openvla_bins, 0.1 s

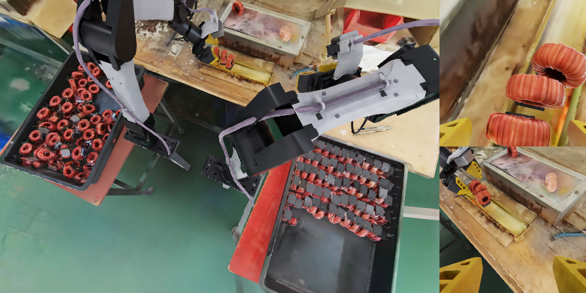R 237 -186 447, -31 -64 70, 93 -35 9, 54. L -18 -381 700, 72 19 67, 0 96 -27, 72. Camera 654, -1 -26 -96

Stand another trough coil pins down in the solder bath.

128 128 128 128 128 128 145 128 128 128 128 128 128 197
